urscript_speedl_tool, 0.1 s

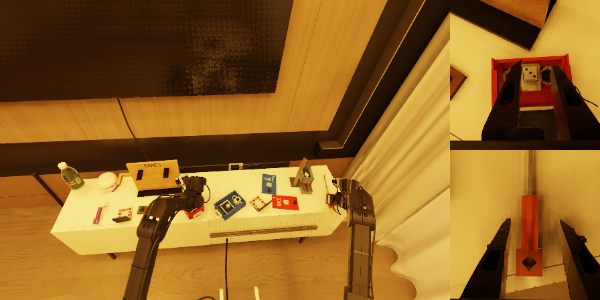R 556 940 593, 10 79 61, 99 0 -15, 40. L -182 896 597, -42 63 66, 85 2 52, 24. Camera 965, 1 71 71, 100 -1 0

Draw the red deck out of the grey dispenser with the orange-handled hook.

speedl(in_tool([0.004, 0.000, 0.012, 0.00, 0.00, 0.00]), a=5) # right
rq_move(154) # right
speedl(in_tool([-0.039, 0.145, -0.151, -1.11, -0.26, 0.99]), a=5) # left
rq_move(180) # left
